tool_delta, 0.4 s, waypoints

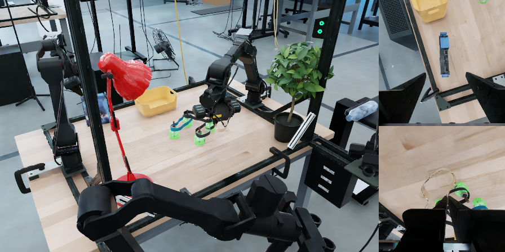R 99 674 1097, -5 98 17, -96 0 -28, 2. L -486 598 1256, 33 94 9, 29 -1 -96, 79. Camera 784, 0 53 85, 100 1 0

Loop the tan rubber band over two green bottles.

R485539502490499442498 L500500500500500500501
